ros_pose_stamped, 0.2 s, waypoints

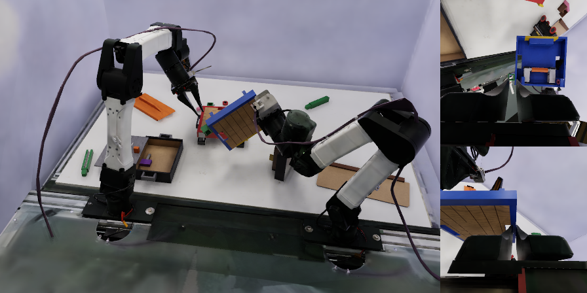R 262 -67 214, 84 51 18, 37 -79 49, 6. L 252 125 198, -26 -57 -78, 37 -81 46, 15. Camera -714 -79 863, 77 11 -63, 14 -99 0
right_pose: {position: {x: 0.2623, y: -0.0667, z: 0.2143}, orientation: {x: -0.552, y: -0.326, z: -0.768, w: 0.005}}
right_gripper: {position: 0.0059}
left_pose: {position: {x: 0.2517, y: 0.1246, z: 0.1983}, orientation: {x: 0.933, y: 0.147, z: -0.180, w: 0.275}}
left_gripper: {position: 0.0152}

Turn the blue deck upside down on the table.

right_pose: {position: {x: 0.2623, y: -0.0667, z: 0.2143}, orientation: {x: -0.553, y: -0.326, z: -0.766, w: 0.006}}
right_gripper: {position: 0.0000}
left_pose: {position: {x: 0.2416, y: 0.1110, z: 0.1943}, orientation: {x: 0.930, y: 0.140, z: -0.175, w: 0.290}}
left_gripper: {position: 0.0145}
